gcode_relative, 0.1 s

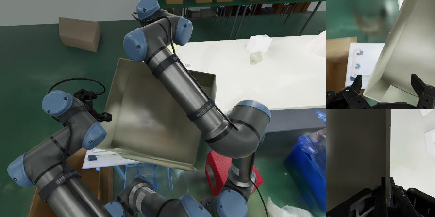R 554 -16 521, 29 -18 -94, 85 -41 33, 9. L 369 317 374, 47 0 -88, 2 -100 1, 87. Camera -96 35 940, 67 -4 -74, -8 -100 -2

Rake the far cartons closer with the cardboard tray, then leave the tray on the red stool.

T1 G91 G1 X-8.2 Y-6.1 Z16.8 A-1.2 B-3.3 C-2.0 S0.0
